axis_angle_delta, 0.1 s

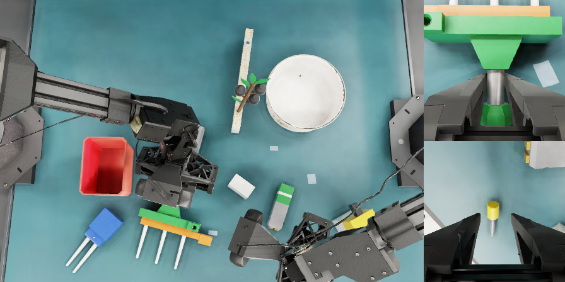R -228 -155 53, -2 -11 -99, 92 -39 2, 31. L -110 84 22, -52 15 -84, 26 97 1, 15. Camera -158 7 791, 20 0 -98, 1 -100 0

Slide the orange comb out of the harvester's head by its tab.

right position: 0.4 4.5 1.4; rotation: 0.95 -0.27 0.13 11.8; gripper: 3.8
left rotation: -0.51 -0.52 -0.68 0.1; gripper: 0.5
